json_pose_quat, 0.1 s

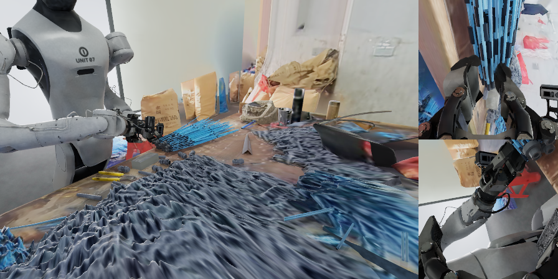R 230 137 136, -35 86 -38, 20 -32 -92, 119. L 207 272 35, 97 6 -25, 25 1 97, 17. Camera 1064 -462 473, -54 75 -37, 81 58 0
{"right": {"position": [0.230, 0.137, 0.136], "rotation": [0.551, -0.809, -0.187, 0.089], "gripper": 0.119}, "left": {"position": [0.207, 0.272, 0.035], "rotation": [0.420, 0.543, 0.574, 0.446], "gripper": 0.017}}

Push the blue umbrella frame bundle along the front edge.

{"right": {"position": [0.230, 0.138, 0.136], "gripper": 0.120}, "left": {"position": [0.216, 0.272, 0.035], "rotation": [0.419, 0.544, 0.575, 0.445], "gripper": 0.015}}
